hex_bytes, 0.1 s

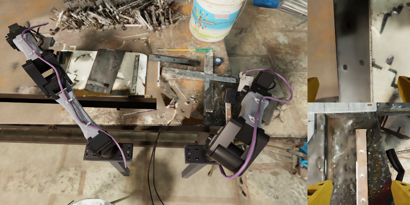R 378 723 423, 10 85 52, 98 -1 -18, 66. L -494 721 626, 5 92 39, 100 -4 -3, 92. Camera 803, 1 88 48, 100 -1 0

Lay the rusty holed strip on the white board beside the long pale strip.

7FD7FF7FC8008008004C1801801805800800800011
